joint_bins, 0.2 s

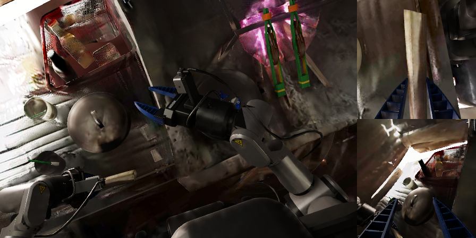R joints -10 -19 16 -124 134 -50 97, 421 18 212, 62 72 -30, 54 -68 -50, 66. L joints -8 56 -23 -91 -102 -68 -2, 267 271 -47, -4 -43 -90, -100 8 0, 33. Camera 183 9 1001, 19 -7 -98, -32 -95 0

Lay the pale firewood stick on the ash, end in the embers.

128 128 128 128 128 128 128 168 132 140 140 108 141 121 111 0
